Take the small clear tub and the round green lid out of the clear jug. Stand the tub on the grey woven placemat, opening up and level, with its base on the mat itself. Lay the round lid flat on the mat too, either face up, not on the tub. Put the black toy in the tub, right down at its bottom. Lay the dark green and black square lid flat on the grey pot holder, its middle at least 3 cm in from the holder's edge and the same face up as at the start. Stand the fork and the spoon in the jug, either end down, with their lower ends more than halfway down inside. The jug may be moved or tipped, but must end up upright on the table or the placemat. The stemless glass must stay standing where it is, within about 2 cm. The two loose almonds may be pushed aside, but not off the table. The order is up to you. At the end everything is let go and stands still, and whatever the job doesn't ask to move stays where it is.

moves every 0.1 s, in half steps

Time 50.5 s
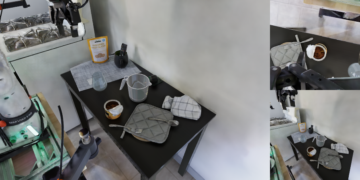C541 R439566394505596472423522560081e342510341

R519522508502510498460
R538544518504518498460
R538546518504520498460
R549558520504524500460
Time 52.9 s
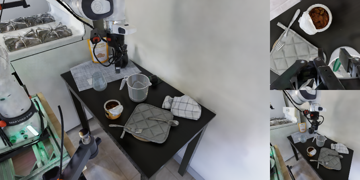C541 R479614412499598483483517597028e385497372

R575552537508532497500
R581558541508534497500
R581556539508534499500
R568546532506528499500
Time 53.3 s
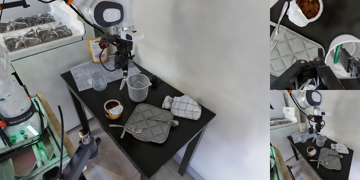C541 R487621416499599485496515599028e394498376

R564538529506524499500
R558530527504520500500
R549522524504518500500
R543518523504516498500
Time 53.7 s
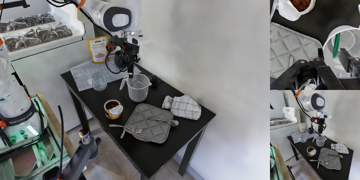C541 R494626419498599487506513599028e402501381

R539516522504514498500
R534514518504512500500
R526510515504510500500
R526508513504510500500
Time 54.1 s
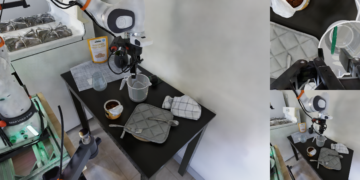C541 R497628421498599487510513599028e406503382

R526508513504510500500
R526508513504508500500
R526508513504508500500
R526508513504508500500
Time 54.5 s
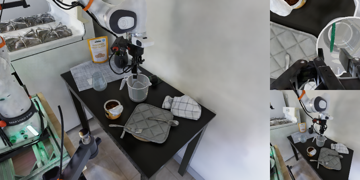C541 R499629421498599488512512598028e407504383

R522506512504508500500
R517506508504506500500
R515504508504506500500
R513502507
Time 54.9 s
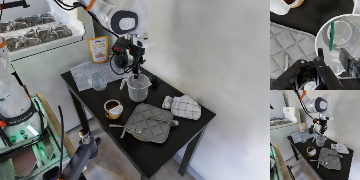C541 R500630422498599488514512598028e408504384

R511502507
R511500507
R511502505
R506502503
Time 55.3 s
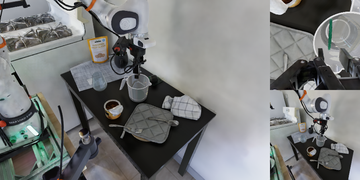C541 R501629423498599490516510598028e409504384

R504502502
hold
hold
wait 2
R498526504498500500494
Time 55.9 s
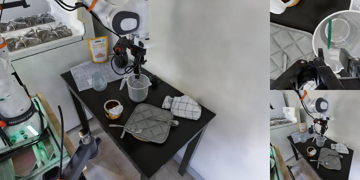C541 R502630423498599490516510598027e410505384

R499554508494502501494
R499578510494502501495
R499590512492500501500
R499568508492500499500
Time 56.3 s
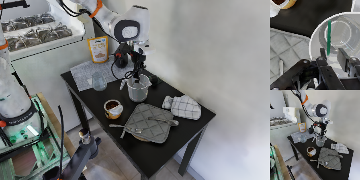C541 R501638424497599489518511598021e414507387

R502554504492498499500
R504542502494498497500
R506538499496496496500
R504536498496496496500
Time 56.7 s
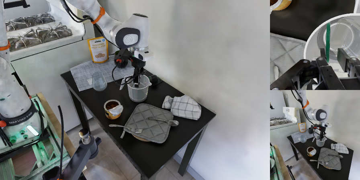C541 R501647425496599489519512598021e418511389

R504528496494496499500
R502524496494496499500
R504520496496496496500
R506516497496496496500
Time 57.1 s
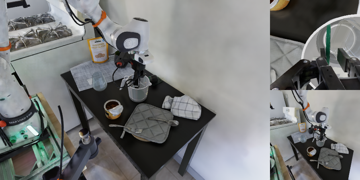C541 R501651425496599489518512598021e420512390

R504516496496496496500
R504518496494496497500
R504514496494496497500
R504514496494496497500
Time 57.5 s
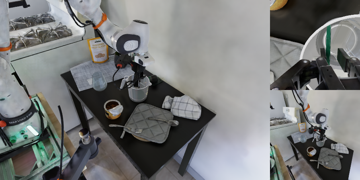C541 R501653425496599488518512598021e421513391

R504512498496496496500
R504508498496496496500
R502506498496496498500
R502502498496496498500
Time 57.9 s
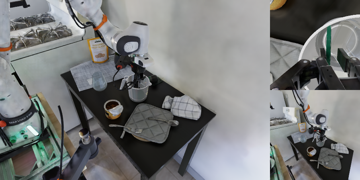C541 R501655425496599488518512598021e422514391

R502500498496496498500
R502500498496496498500
R502500496496496498500
hold
hold
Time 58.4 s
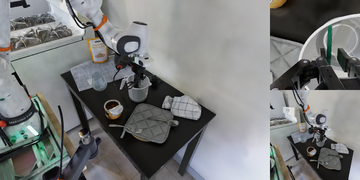C541 R502655425497599487517513598021e422514392

hold
hold
hold
hold
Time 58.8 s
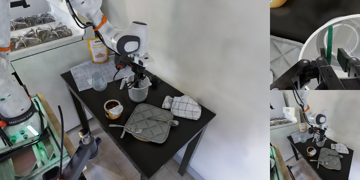C541 R502655424497599487517514598021e422514392

hold
R500500500500502500478
R498500500500502500478
R498500500500500500480
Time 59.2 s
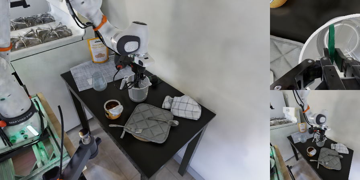C541 R502655424497599486517514598009e422514392

R498500500500500500489
R500500500500500500493
R500500500500500500494
R500500500500500500494
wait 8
R500482502
R500464504
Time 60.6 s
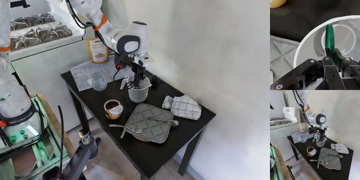C541 R502655424497599487517514598005e422514392

R499444508
R497428510
R494412515
R490402519
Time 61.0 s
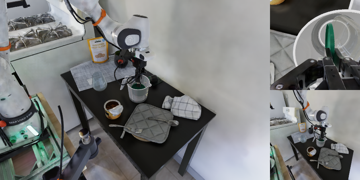C541 R504647427499599486517514598005e419512391

R488394520
R488390520
R488384516
R486382514
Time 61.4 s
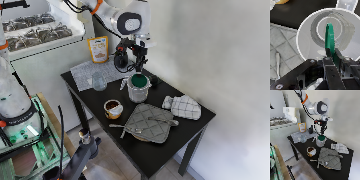C541 R504634429499599486517514598005e414508389

R467390524507498505495
R448400534511494507495
R423436549519488510495
R408468557523482511495
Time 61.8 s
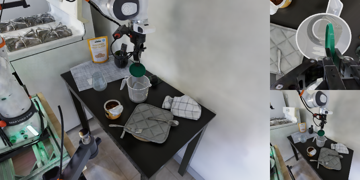C541 R500619435499599490515511598005e407504386

R396496557528480513495
R414506538521484510495
R418508540523484507495
R419508544527482505495
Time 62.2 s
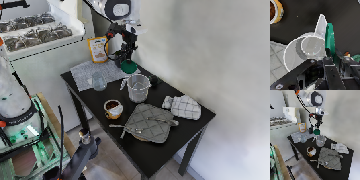C541 R489620442494600498508503600005e402502384

R409510551531480504495
R424504539525484503495
R422504539525484503495
R419504544527482503495
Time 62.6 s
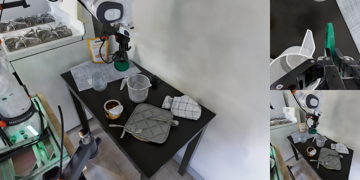C541 R481622448491599506501494600005e399501383

R411506551529482505495
R426504537525484503495
R426504537524484501495
R424504541526484501495
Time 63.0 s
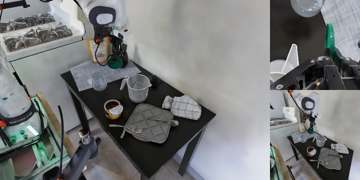C541 R469625456487598517493482598005e396500383

R415506548529482503495
R430504536522486501495
R430504536522486501495
R428504539524486501495
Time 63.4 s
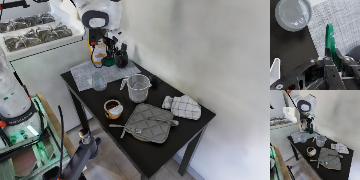C541 R459626463482595526487472595005e394499383

R419506546528484501495
R436504534524486499495
R434506534524486499495
R432506536524486499495
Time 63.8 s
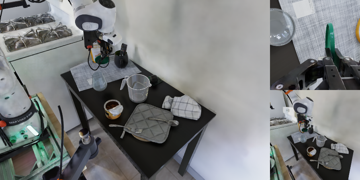C541 R449628470477591534481462590005e392499384

R423506543526484501495
R438506534522488499495
R438508534522488499495
R436510538524488499495
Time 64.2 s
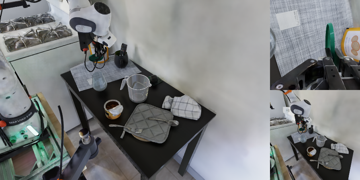C541 R439629477472586542476452584005e391499385

R429514545526486499495
R444514535520488498495
R446526535520488498495
R444534537522486499495
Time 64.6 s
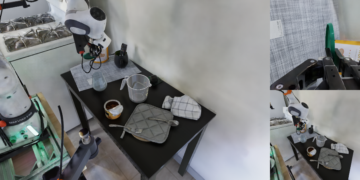C541 R429630484467581548472443577005e391500387

R439542543526484501495
R453538532520488500495
R459550531522488499495
R464558534524488499495
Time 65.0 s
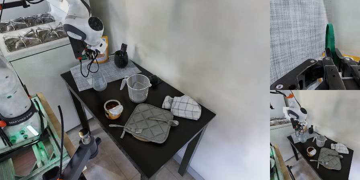C541 R421635488462576553468435569005e394501391

R461568543526486501495
R472556536520490502495
R474562535521488504495
R478560535523488503495
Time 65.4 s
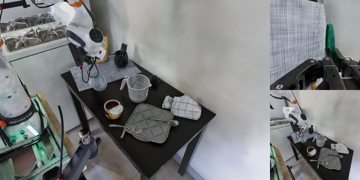C541 R415644491457570557465429561005e400506398

R482552532522490501495
R485552530520492502495
R489546525518494502495
R495536523516496502495
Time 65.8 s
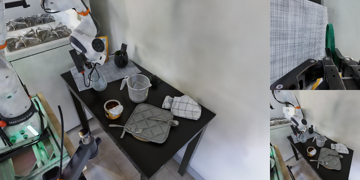C541 R411652494452565559462424553005e406511405

R500530518512498501495
R504524516510500501495
R506516513508502499495
R505514511508504499495
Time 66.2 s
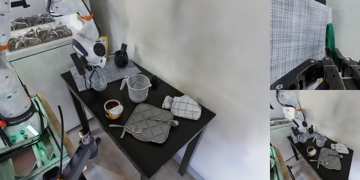C541 R410658496450563559462423550005e410515408

R507512509508504499495
R507512509506504499495
R507514507506504499495
R507514507506504499495
